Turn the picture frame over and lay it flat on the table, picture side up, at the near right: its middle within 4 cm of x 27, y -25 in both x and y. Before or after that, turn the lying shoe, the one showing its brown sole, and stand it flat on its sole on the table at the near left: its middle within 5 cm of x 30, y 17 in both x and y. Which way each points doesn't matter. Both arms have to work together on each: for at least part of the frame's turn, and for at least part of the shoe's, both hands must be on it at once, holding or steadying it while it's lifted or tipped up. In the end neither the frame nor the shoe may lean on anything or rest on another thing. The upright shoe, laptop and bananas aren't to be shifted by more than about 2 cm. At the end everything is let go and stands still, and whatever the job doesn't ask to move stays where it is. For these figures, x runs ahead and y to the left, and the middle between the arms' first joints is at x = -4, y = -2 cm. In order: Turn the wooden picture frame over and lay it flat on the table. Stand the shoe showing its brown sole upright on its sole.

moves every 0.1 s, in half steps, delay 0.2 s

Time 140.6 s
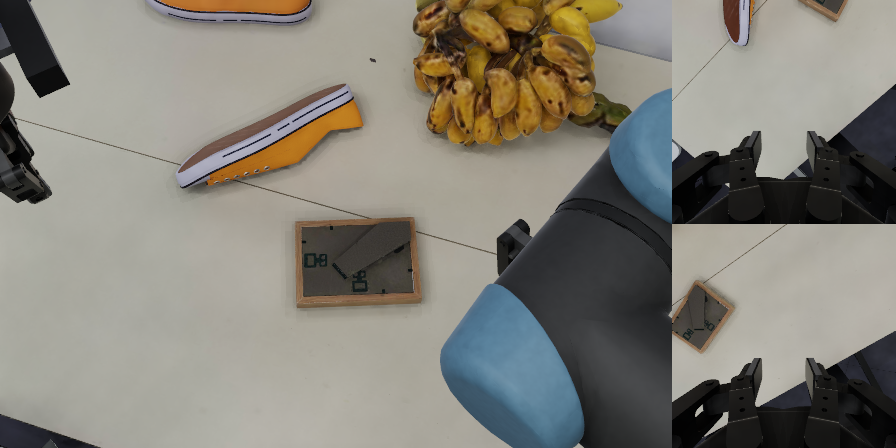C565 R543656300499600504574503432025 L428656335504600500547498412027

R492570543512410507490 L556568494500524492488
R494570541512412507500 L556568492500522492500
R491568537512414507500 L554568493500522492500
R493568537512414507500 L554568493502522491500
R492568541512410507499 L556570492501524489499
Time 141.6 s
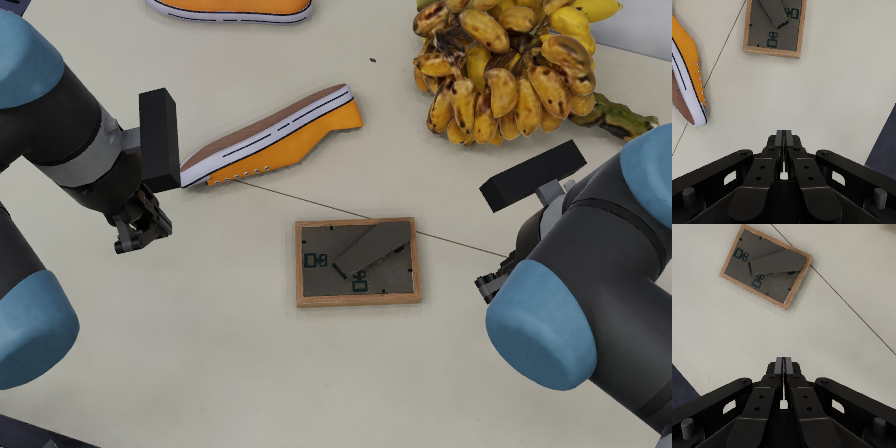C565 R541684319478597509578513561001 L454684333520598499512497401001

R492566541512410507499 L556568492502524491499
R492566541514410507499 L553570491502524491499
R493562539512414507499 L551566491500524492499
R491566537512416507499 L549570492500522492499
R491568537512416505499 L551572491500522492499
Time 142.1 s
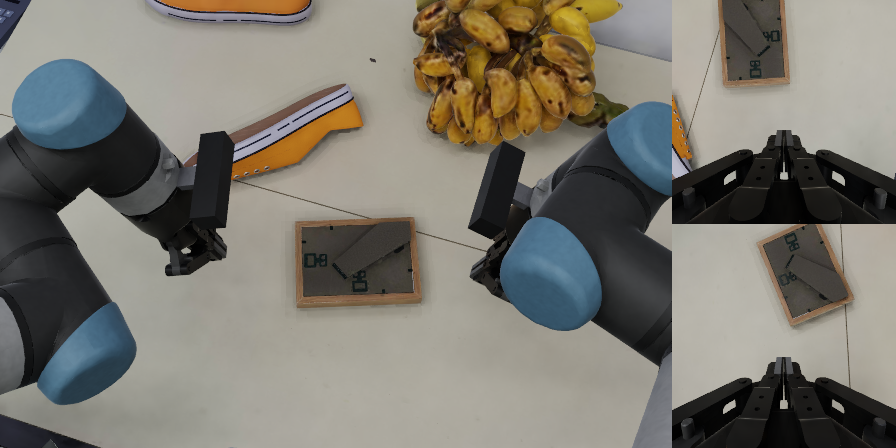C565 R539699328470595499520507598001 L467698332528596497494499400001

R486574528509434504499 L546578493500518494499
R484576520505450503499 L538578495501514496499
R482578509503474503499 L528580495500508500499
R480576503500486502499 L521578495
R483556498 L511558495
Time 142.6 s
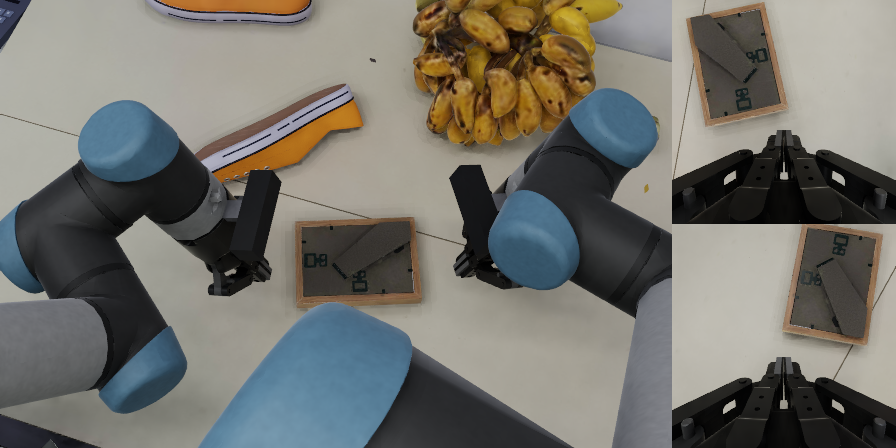C565 R537715335469595491472500596001 L477714332533594495481501402001

R486538495 L505540495
R492518494 L499518496
R495510495 L497512497
R495504497 L495506497
R495504495 L497504497
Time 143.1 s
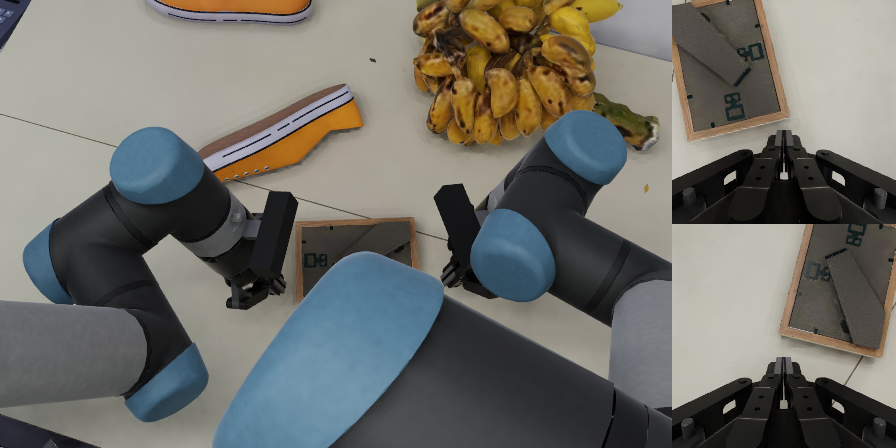C565 R535722335469595491471500596001 L479722332532595494481500402001

R495504495 L497504497
R497504495 L497504497
R498502499 L498504499
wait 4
R500502498 L500502498
R498504499 L500504498
R498506499 L500504498
R498506499 L502504500
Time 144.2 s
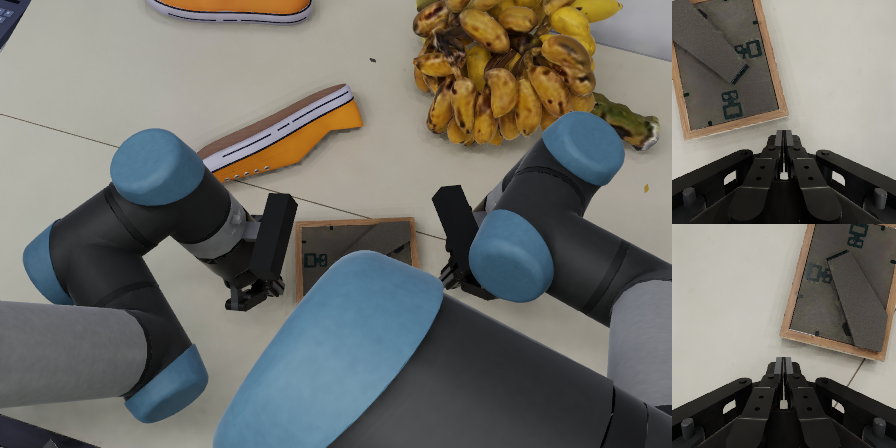C565 R535723334469594490471500596001 L479723331532595494481500402001

R498504499 L502504500
R496504499 L502506500
R496504499 L502506500
R496506499 L502506500
R498506499 L502504500
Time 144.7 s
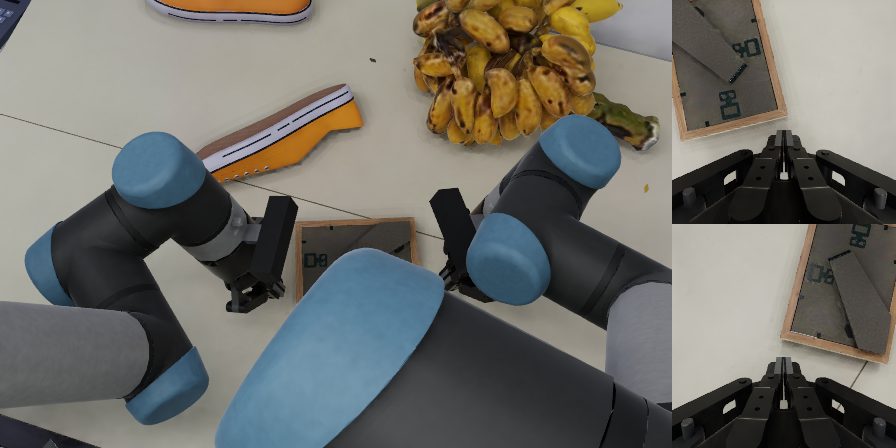C565 R534724334469594490471500596001 L479724331531595494481500402001

R498506500 L502504500
R498504500
R496504501 L502504500
R496504499 L500504500
R496504499 L502506500
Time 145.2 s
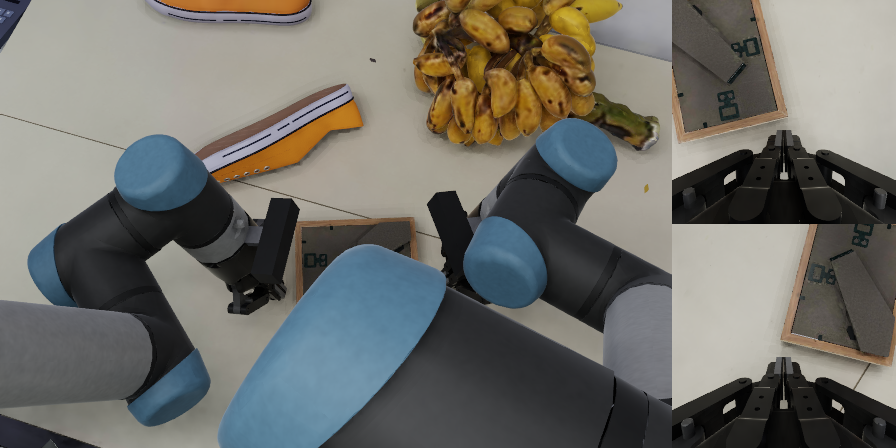C565 R533725334469594490471500596001 L479725331532595494481500402001

R498504499 L502506500
R498504500 L502506500
R496506501 L500504500
R496506501 L500504500
R496504499
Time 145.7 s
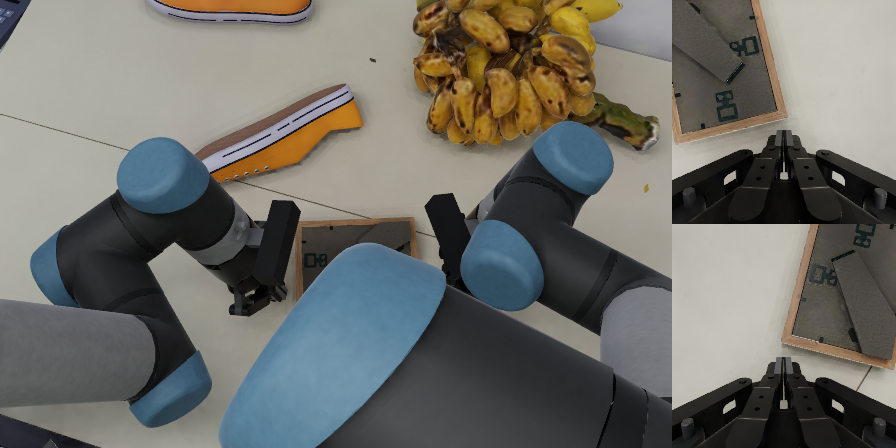C565 R533726333469594490471500596001 L480726331531595494481500402001

L502504500
R498504499 L502504500
R498504500 L502506500
R498504500 L502506500
R496504501502502500499 L502506500
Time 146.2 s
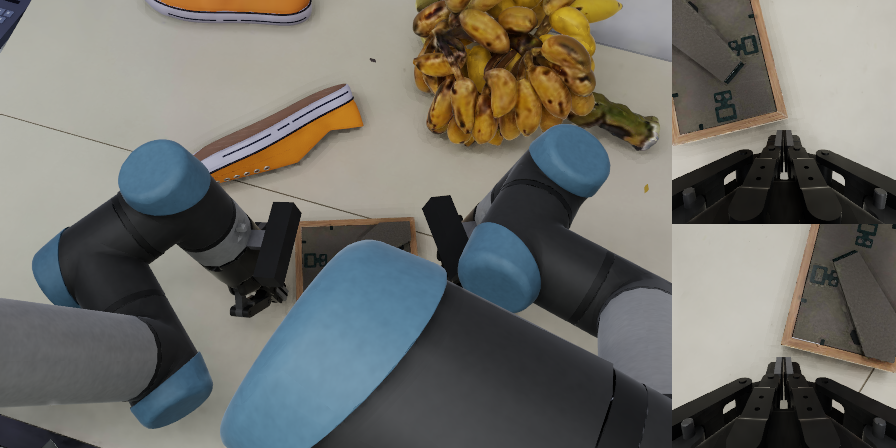C565 R532727333469594490471501596001 L480727331532595494481500402001

R496504501 L502504500
R496506499 L500504500
hold
R498504500 L500504500
R499504502 L502506500
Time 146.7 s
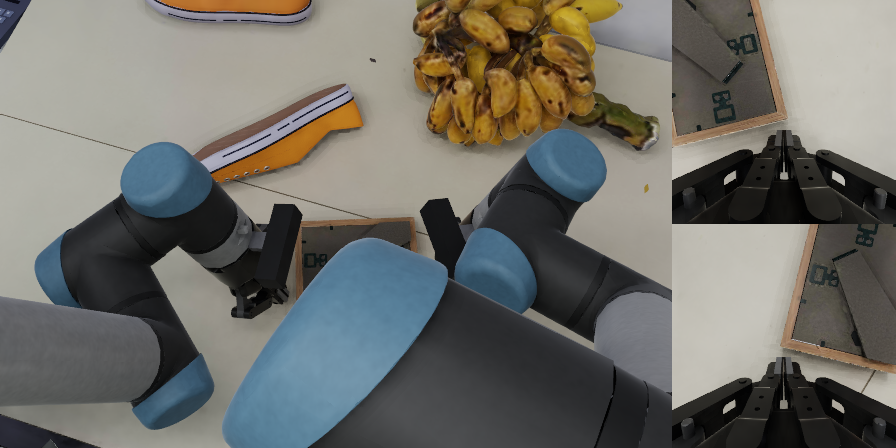C565 R532728333469595491472500596001 L480728331531595494481500402001

R498506500 L502506500
R498506500 L502506500
R498506500 L500504500
R499504502 L500506500
R500504500 L500504500
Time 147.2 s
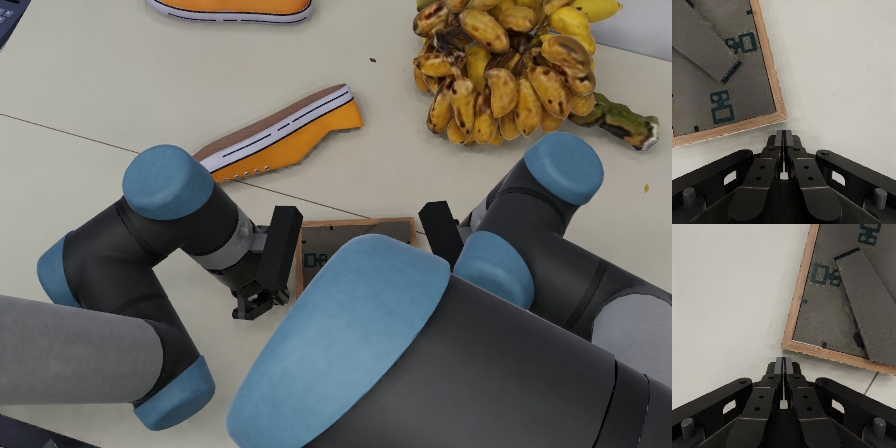C565 R531729333469595491472500596001 L480729331531595494481500402001

R500504500 L502504501
R500504500 L502504501
R499504502 L502506501
R499506502 L502506500
R498506500 L502506500
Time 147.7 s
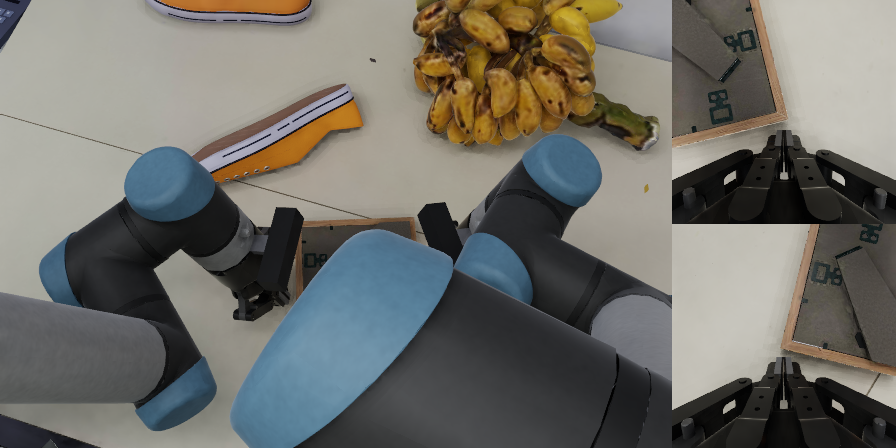C565 R531730333469595491472500596001 L480730331531595494481500402001

R500506500 L502504500
R500504500 L502504501
R500506502 L502504501
R499506502 L502506501
R498506500 L502504501
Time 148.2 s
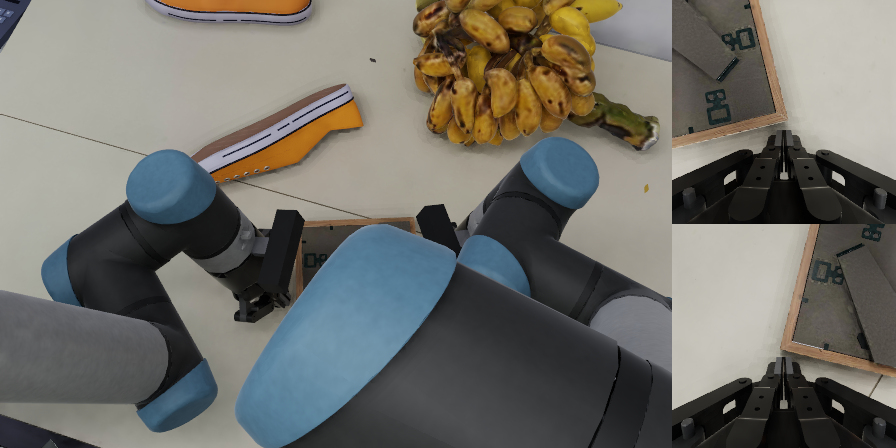C565 R531731333469595491472500596001 L481731331531595494481500402001

hold
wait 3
R498500500 L504500501
R496502501 L506502500
R496500501 L506500500
R496498499 L504498501
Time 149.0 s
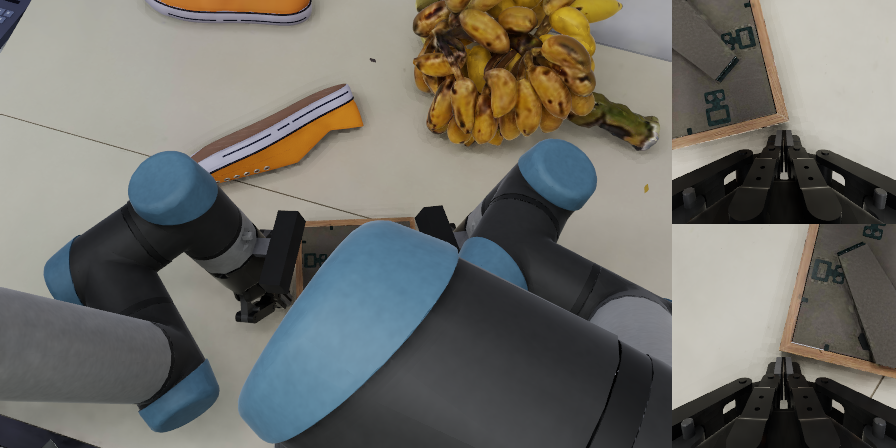C565 R531732333469595491472500596001 L481732331531595494481500402001

R496496499 L504496501
R496496499 L504496501
R494494501 L506494500
R494492501 L506492500
R494494501 L506492500
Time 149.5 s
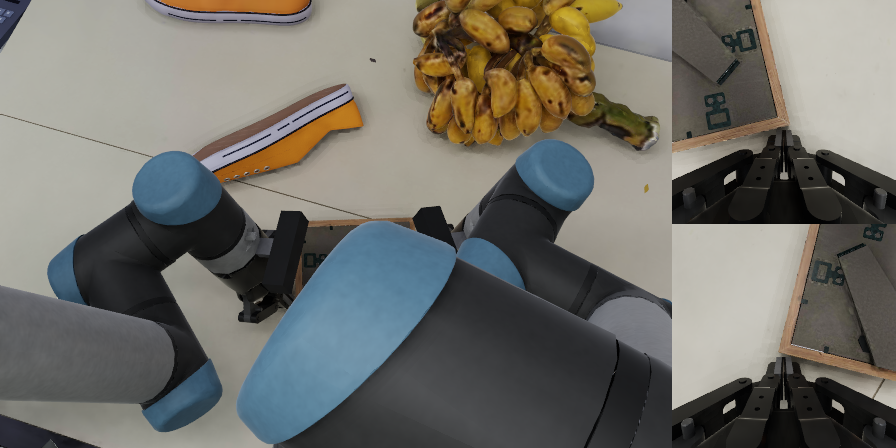C565 R530732333469595491472500596001 L481732331531595494481500402001

R494494501 L506492500
R496496501 L506492500
R496496501 L506492500
R496496501 L506492500
R496496501 L506492500
R496496501 L506492500
R496496501 L506492500
R494496500 L508492500
R494494500 L509492502
R492490502 L509486502
R491486504 L512482505
R490476509 L513470509
R490466511 L514462513
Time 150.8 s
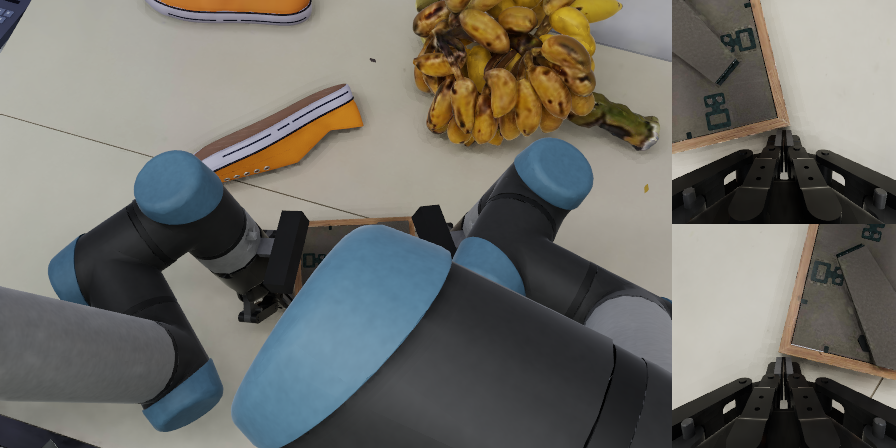C565 R530731333469595491472500596001 L481732331530595493481499402001

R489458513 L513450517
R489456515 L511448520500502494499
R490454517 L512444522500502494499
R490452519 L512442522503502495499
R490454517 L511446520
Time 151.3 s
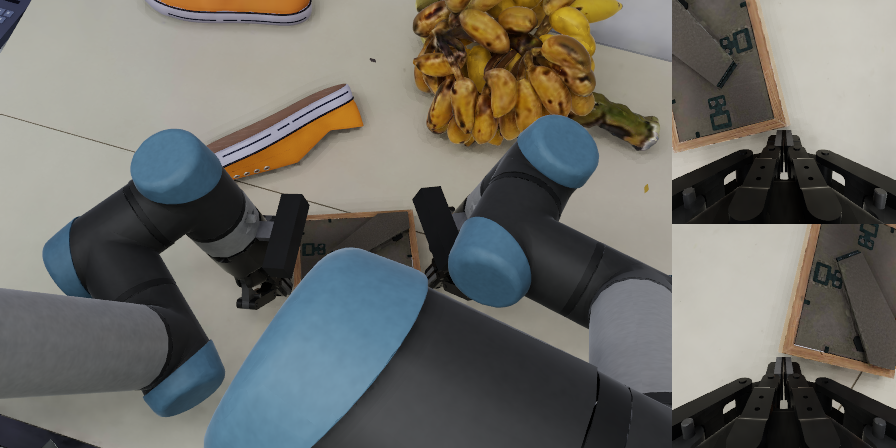C565 R530723336470595491472500596001 L481724334530595493481499402001

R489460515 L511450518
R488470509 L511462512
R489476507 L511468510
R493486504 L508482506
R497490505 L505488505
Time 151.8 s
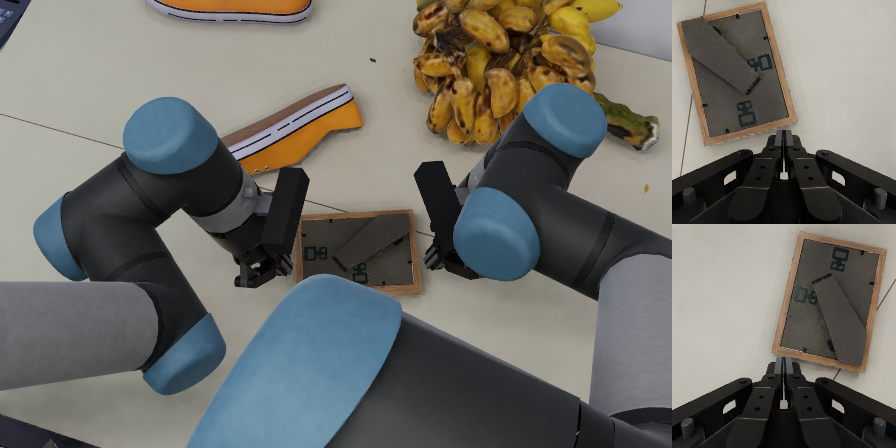C565 R529716339469595491472500596001 L482717337531595494480500402001

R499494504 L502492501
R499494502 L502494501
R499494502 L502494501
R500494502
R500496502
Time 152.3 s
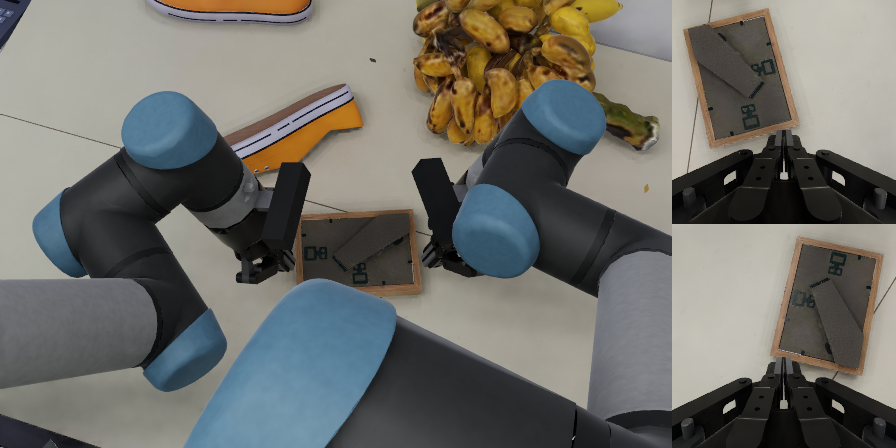C565 R528715339469595491472500596001 L483715337531595494480500402001

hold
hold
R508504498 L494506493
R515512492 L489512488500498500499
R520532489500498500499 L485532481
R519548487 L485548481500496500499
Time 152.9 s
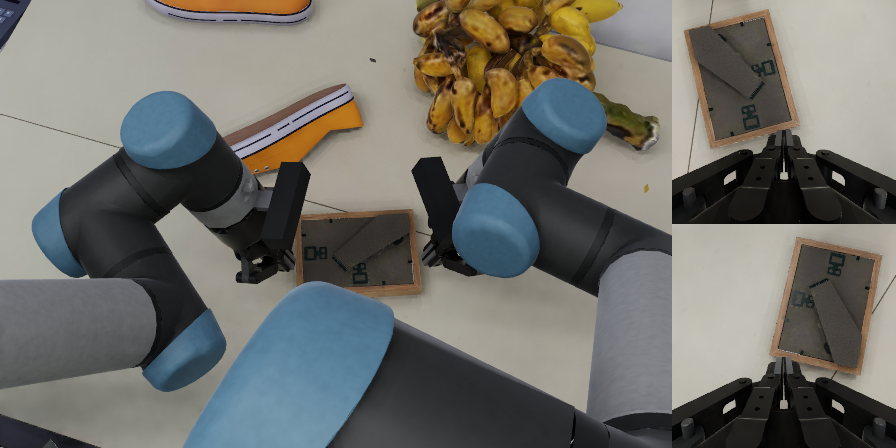C565 R529715339469595491472500596001 L482716337532595494480500402001

R512550491 L488550486
R506542492 L494540493
R501524496 L500522498
R501514496 L497514497
R501506496 L497506497
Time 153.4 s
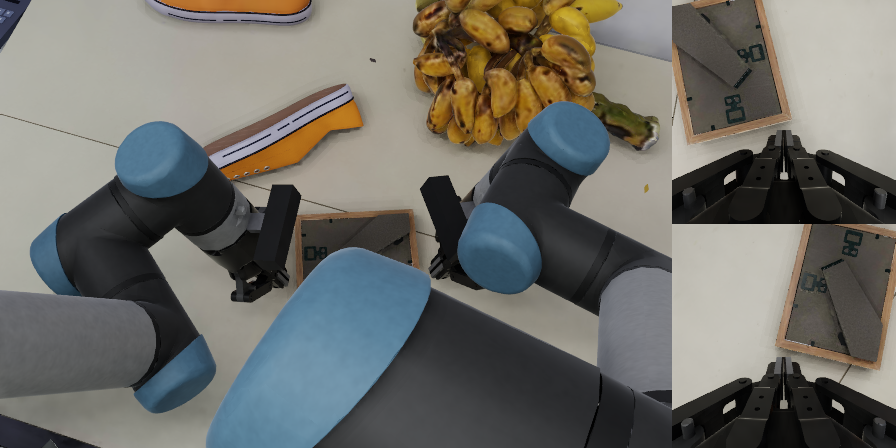C565 R532723338469595491471499596001 L480724334532594495482501402001

R501506496 L497506497
R501506496 L498506499
R500504498 L498506499
L500504498
hold
hold
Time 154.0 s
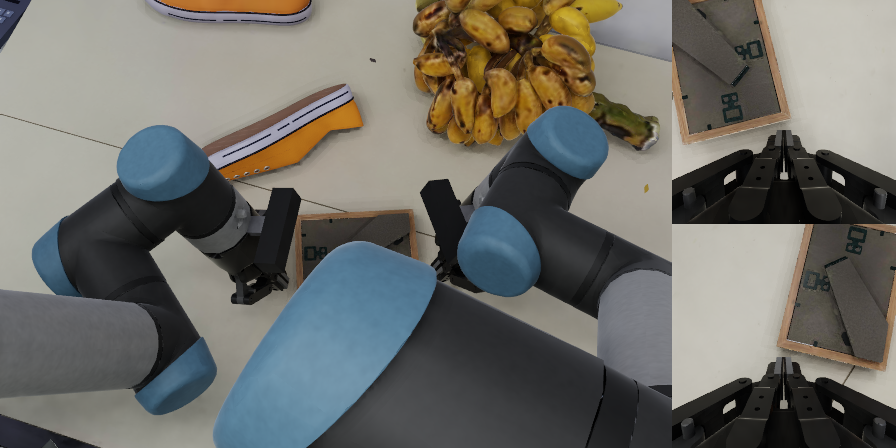C565 R532724337469595491471500596001 L480724334532595495482501402001

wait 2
R500502500 L500502500
R500504500 L500504500
R500506500 L500506500
R500506498 L500506500
R500506498 L500506500
R500506500 L500506500
R500506500 L500506500
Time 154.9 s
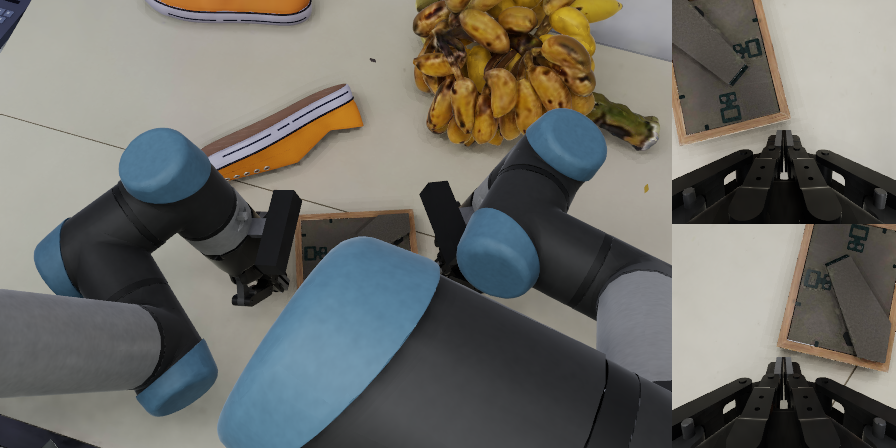C565 R532725337469595491471500596001 L480726334532595495482500402001

R500506500 L500506500
R500504500 L500506500
R500506500 L500506500
R498506500 L500506500
R498506500 L500504500
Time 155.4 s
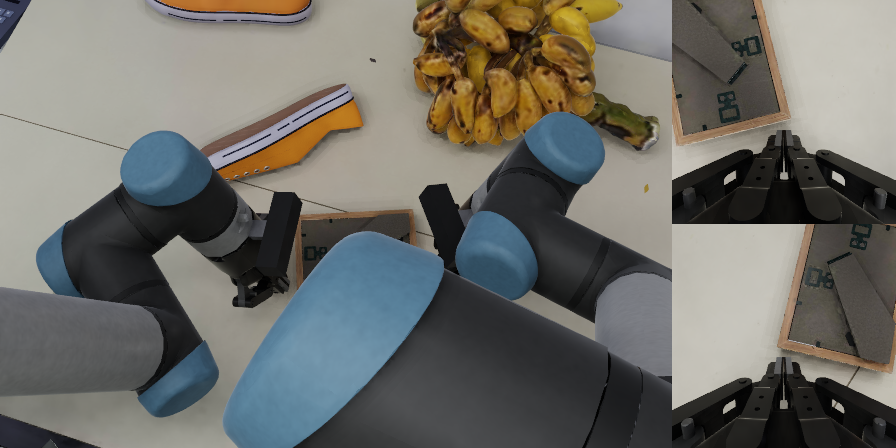C565 R532726337469595491471500596001 L480727334532595495482500402001

R498504500 L500504500
R498504500 L502506500
R498506500 L502506500
R498506500 L500506500
R498506500 L500504500
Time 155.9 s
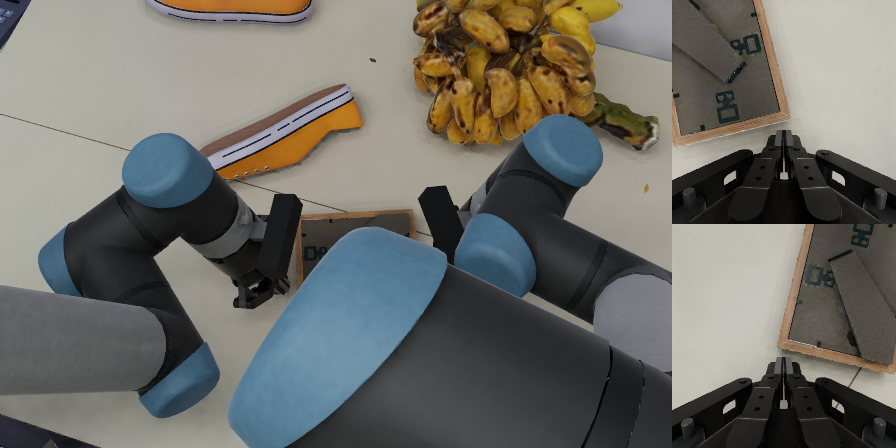C565 R532728337469595491471500596001 L480728334532595495482500402001

R498506500 L500506500
R498506500 L500506500
R498506500 L500506500
R498504500 L500506500
R498506499 L500506502
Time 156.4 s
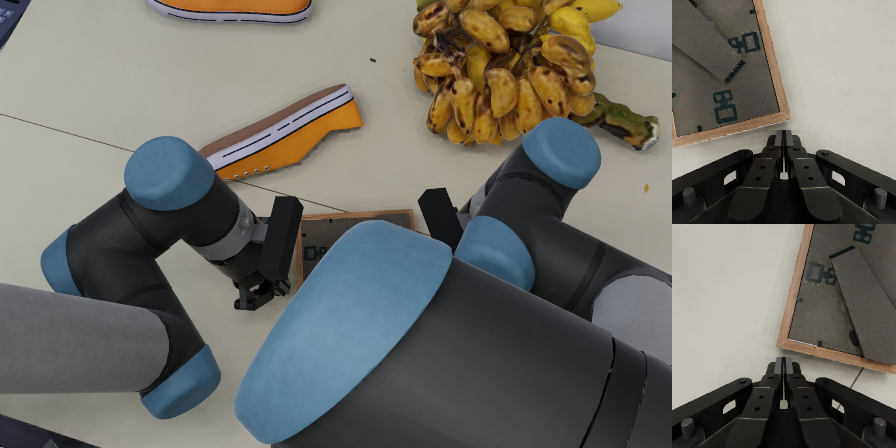C565 R532729337469595491471500596001 L480729334532595495482500402001

R498506499 L500506500
R496506499 L502506500
R498504500 L502504500
R498506500 L502504501
R498506500 L502504501
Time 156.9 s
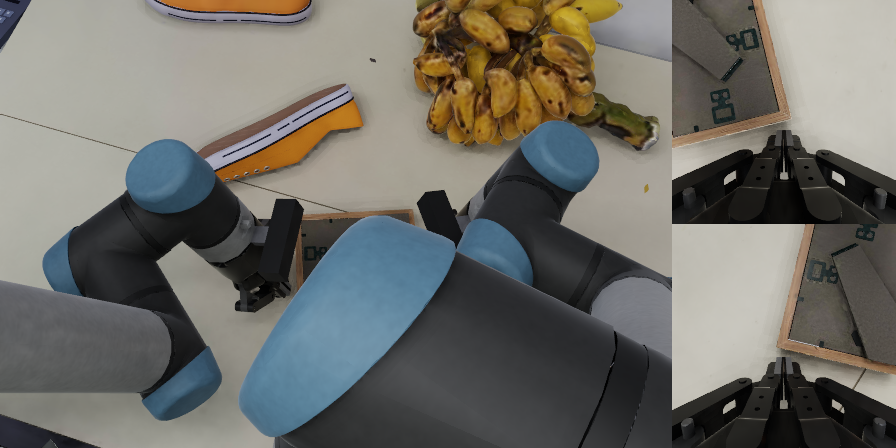C565 R531730337469595491471500596001 L481731334532595495482500402001

R498506500 L502506501
R498504500 L502506501
R498506500 L500504502
R496504501 L500504502
R496504501
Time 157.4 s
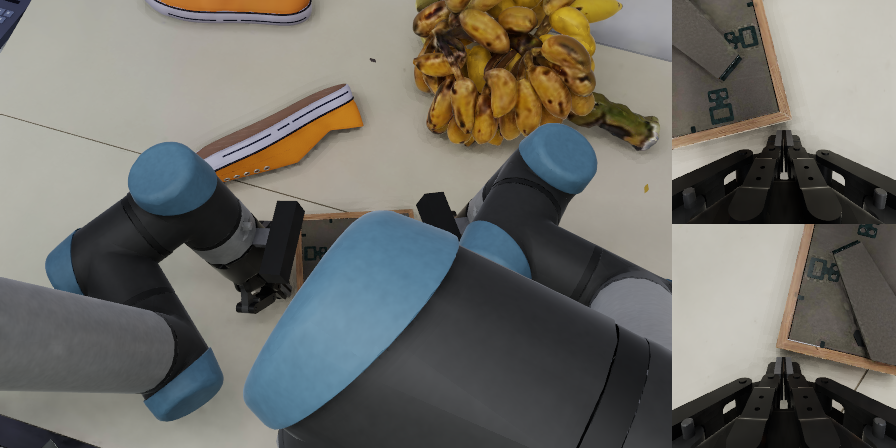C565 R531731337469595491471500596001 L481732334532595495482500402001

hold
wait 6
R498500499 L504500501
R496500499 L506500500
R496500499 L506500500
R496498501 L504498499
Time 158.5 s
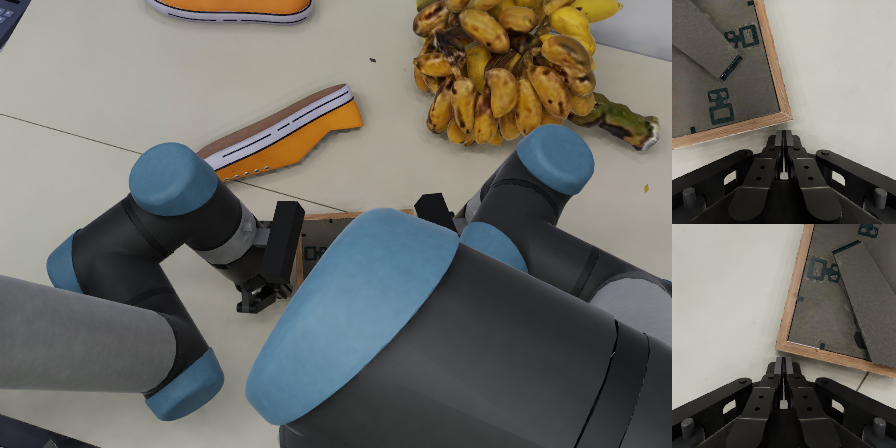C565 R531732337469595491471500596001 L481732334532595495482501402001

R496496501 L504498499
R496494501 L504496499
R496494501 L506494500
R496492501 L508494500
R496494501 L508494500
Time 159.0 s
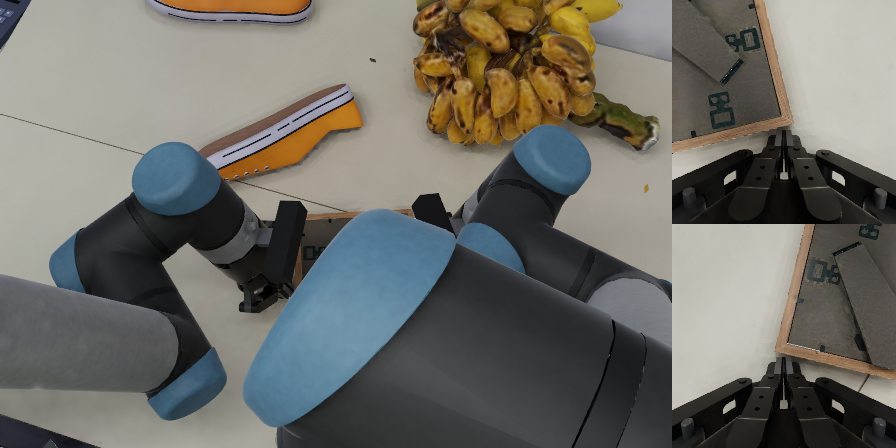C565 R530732337469595491471500596001 L481732334531595494482500402001

R496494501 L508494500
R496496501 L506494500
R496496501 L506494500
R496496501 L506494500
R496496501 L508494500
R496496501 L506494500
R496496501 L506494500
R494494500 L508492500
R494494500 L508492500
R494494500 L510492500
R492494500 L510490500
R492490500 L513488501
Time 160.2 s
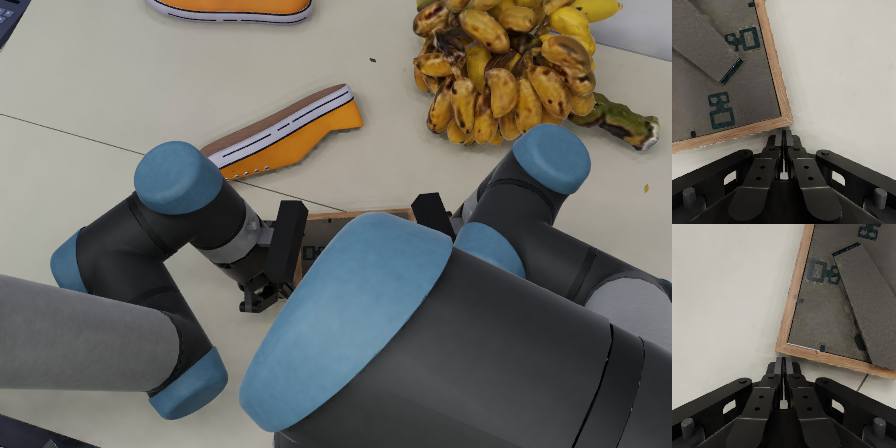C565 R530731337469595491471500596001 L481732334531595494482500402001

R490488500 L513484501
R490482502 L513478503
R490478502 L513472503
R492480502 L514472505
R492484502 L513476503
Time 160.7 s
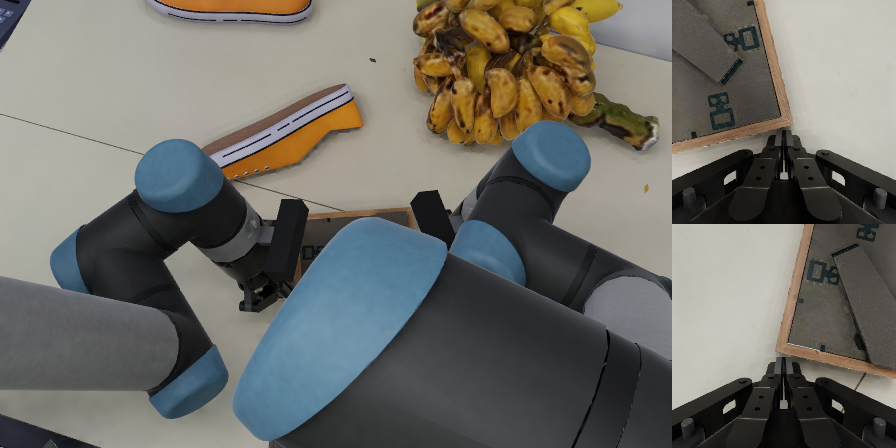C565 R530729337470595491471500596001 L481731334530595494482499402001

R492490502 L513482503
R492492502 L513484503
R492496500 L513486503
R492496500 L513486503
R492496500 L513488503
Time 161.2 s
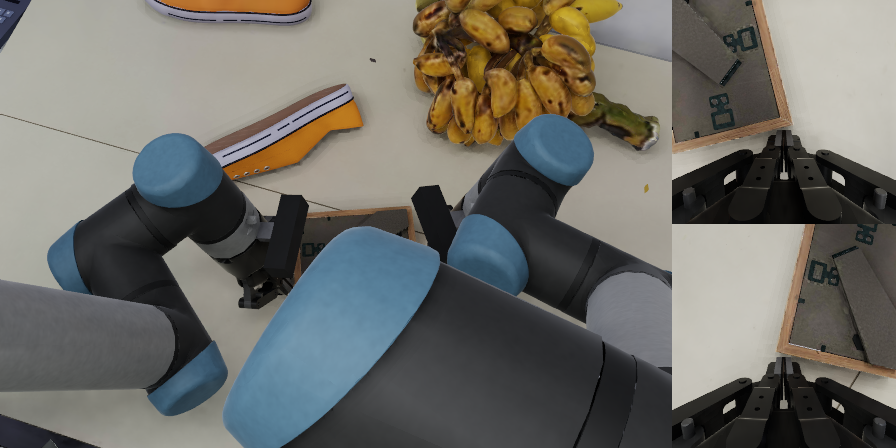C565 R530728337469595491471500596001 L481729335530595494482499402001

R492496500 L513488503
R492496500 L513488503
R492496500 L513488503
R490492500 L513484503
R490488502 L513480503
R491478504 L514472507
R491472506 L513464511
R490468509 L514460513
R490470511 L514460513
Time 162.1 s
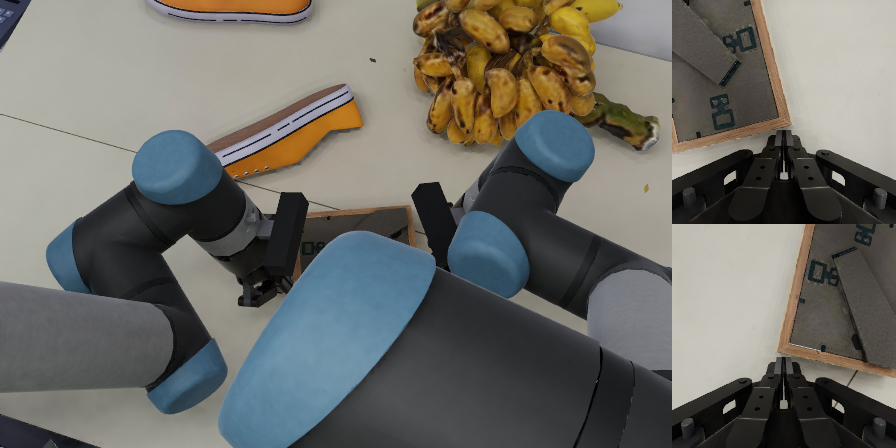C565 R530725338470595491471500596001 L481727335530595494482499402001

R490476509 L513468509
R491482506 L513472509
R490488502 L514480505
R490490502 L513484503
R490494502 L513486501
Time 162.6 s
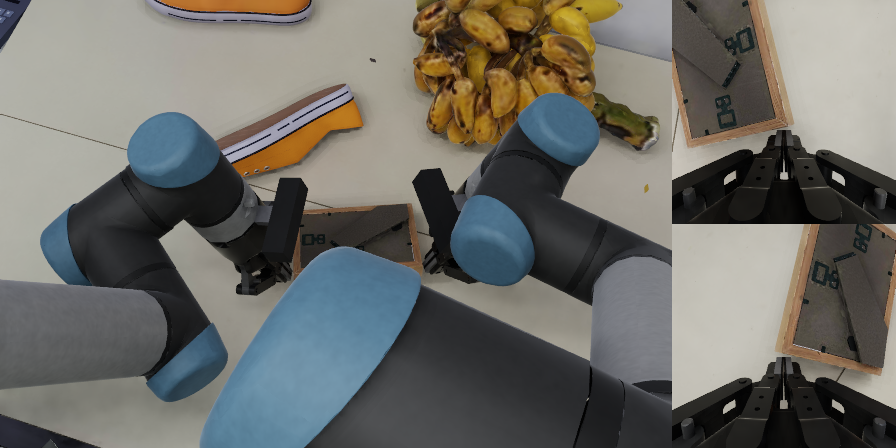C565 R530722339470595491471500596001 L481723337530595494482500402001

R490494502 L513486501
R490496500 L513486501
R490496500 L513488501
R490496500 L513488501
R490496500 L513488501
R491488504 L512480505
R490482509 L513474509
R490470517 L513462519
R487466524 L512458524
R489462530 L510454531
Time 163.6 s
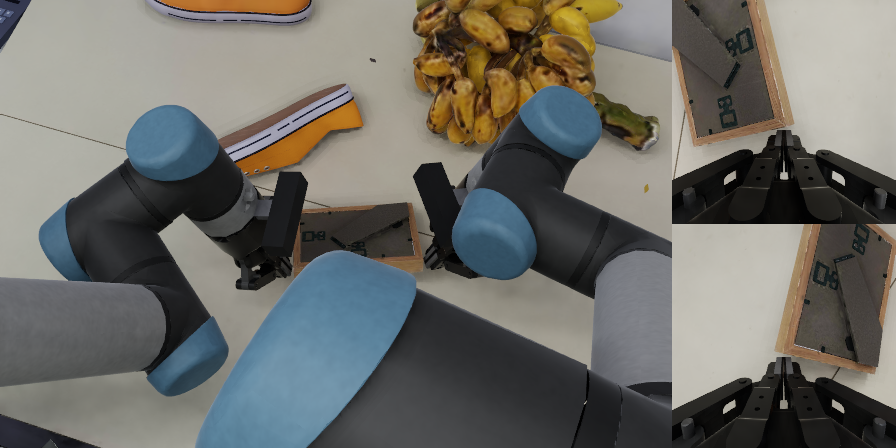C565 R530719341470595491471500596001 L481721338530595494482499402001

R487464532 L510456531
R488470528 L511460528
R489476521 L512468522
R488488511 L512478514
R489494505 L512482505
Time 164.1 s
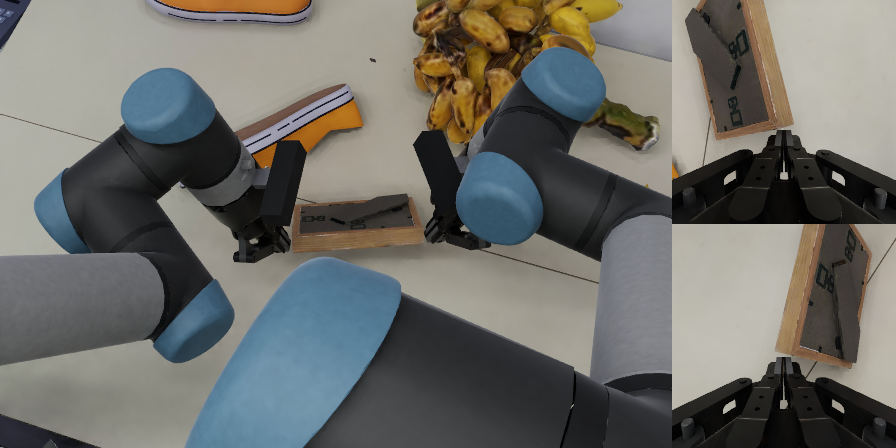C565 R530713347470595491471500596001 L481714344530595494482500402001

R490498500 L511486501
R490498500 L513486501
R490498500 L513488501
R490498500 L513488501
R489498499 L513488501
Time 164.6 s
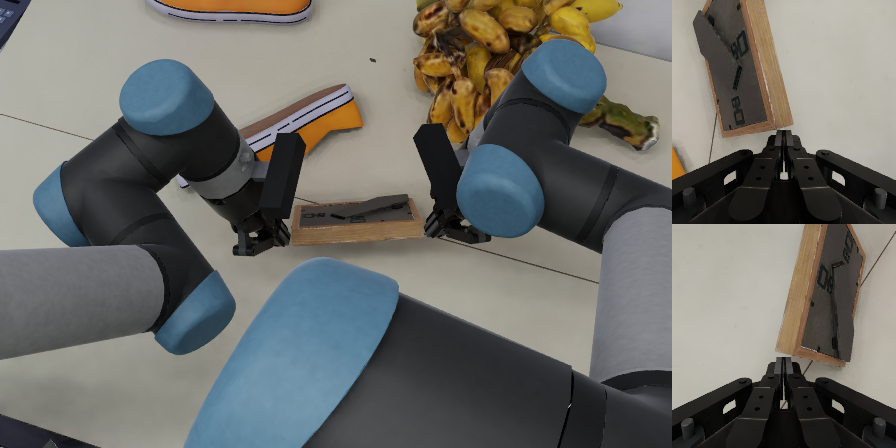C565 R530712348470595491471500596001 L481714345530595494483500402001

R490498500 L513488501
R490494494499498502499 L513484495499502496499
R493488487497498503499 L514478490
R496478474492500502499 L517468479495504495499
R498470466490502502499 L521460470492504494499
R504466451484504502499 L526458456484506494499
R508468440480506501499 L531458451478508495499
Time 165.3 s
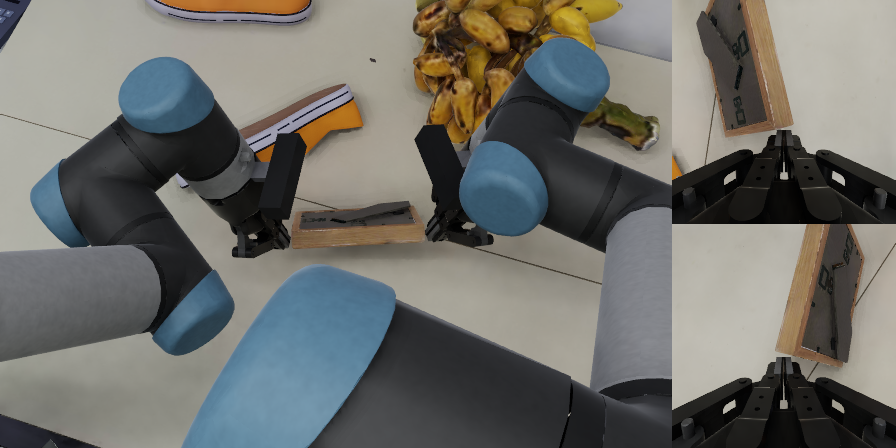C565 R530709344470594487471504596001 L481711342530595490481496402001

R516476426469510501499 L537466441468512496499
R521482418461512501499 L540472436462512495499
R524488414455512503499 L545478433457514494499
R523492412453512503499 L545482433456514497499
R524494414453514503499 L544486435456514499499
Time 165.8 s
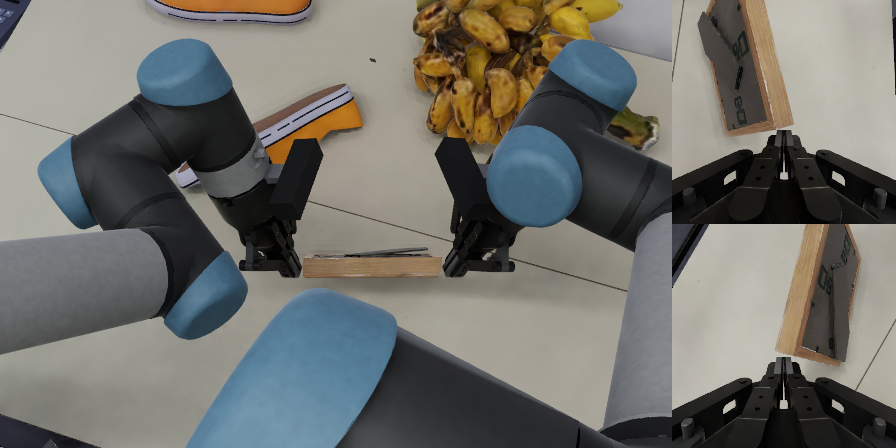C565 R535705328468589466478528594001 L486706329529589465475471408001

R522496416456514505499 L542488438456514499499
R521496420458514506499 L543488440457512501499
R523496420458514506499 L543488440457512501499
R525496418454514507499 L544490435455512503499
R524496414452514508499 L545490433455514503499
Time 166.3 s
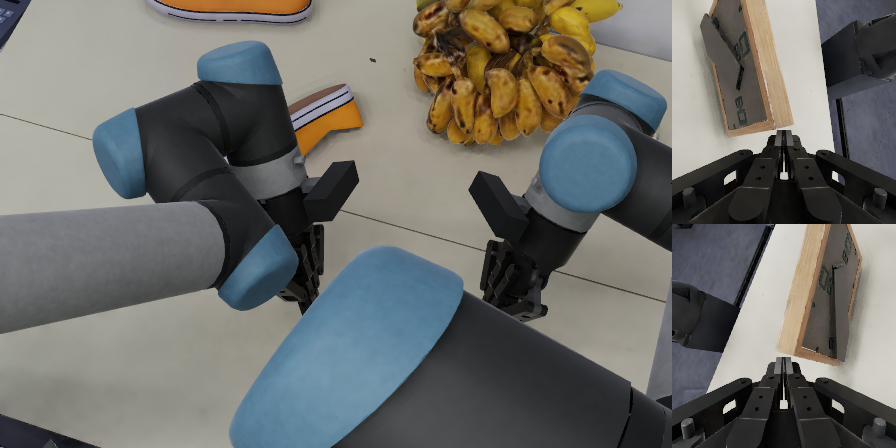C565 R542704309461572442486558581001 L493705315522571434468441426001

R525496411453514510499 L546492431454514505499
R525496411453514512499 L546490431454514505499
R524496416456514513499 L545492433456514505499
R523498418456514513499 L544492435456512507499
R519498427461514510499 L539494443463510507499
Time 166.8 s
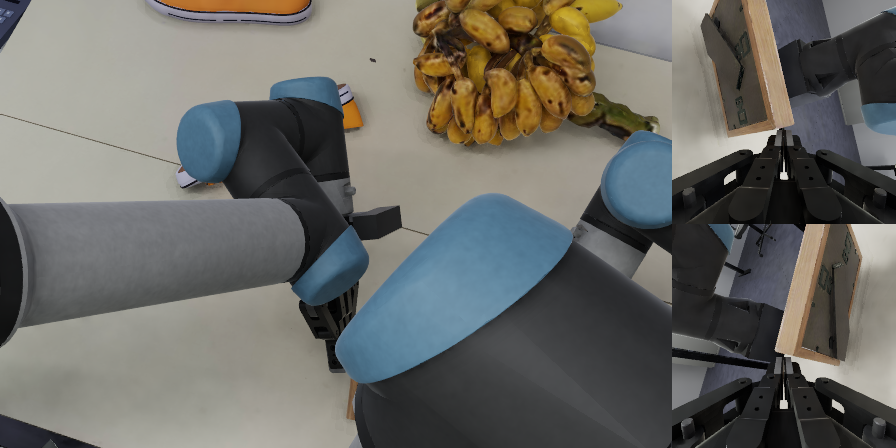C565 R549704289451544425488582556001 L501705300510544411466417456001

R516498434465512509499 L536494448467508506499
R511496452475510508499 L528496462476506504499
R506496466481506507499 L524496471482504502499
R500498484491504504499 L517496487492502500499
R499498494 L513496493
